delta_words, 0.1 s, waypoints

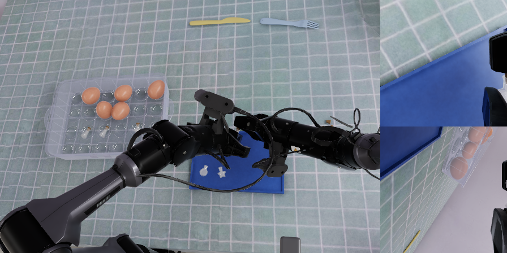R -47 745 325, -83 33 45, -45 -87 -19, 0. L -64 750 294, 41 85 33, 83 -19 -53, 19. Camera 863, -19 90 39, 98 21 0

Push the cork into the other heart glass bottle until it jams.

R left 4 down 2 near 12 ccw 2 L right 3 up 2 away 4 tipaway 1 close 6
